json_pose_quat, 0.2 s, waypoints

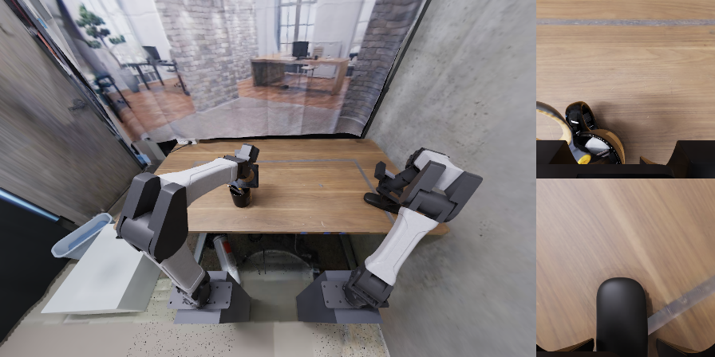R 355 -524 44, 17 27 -95, 85 -52 0, 73. L 384 110 103, 59 -1 -81, 0 -100 1, 37. Camera -61 22 634, 69 1 -73, 0 -100 -1
{"right": {"position": [0.355, -0.524, 0.044], "rotation": [0.079, -0.861, -0.482, -0.144], "gripper": 0.073}, "left": {"position": [0.384, 0.110, 0.103], "rotation": [0.005, 0.950, 0.000, 0.312], "gripper": 0.037}}

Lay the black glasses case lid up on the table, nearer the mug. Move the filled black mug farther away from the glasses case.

{"right": {"position": [0.351, -0.525, 0.040], "rotation": [0.074, -0.862, -0.484, -0.133], "gripper": 0.074}, "left": {"position": [0.381, 0.113, 0.093], "rotation": [0.004, 0.954, -0.001, 0.300], "gripper": 0.036}}
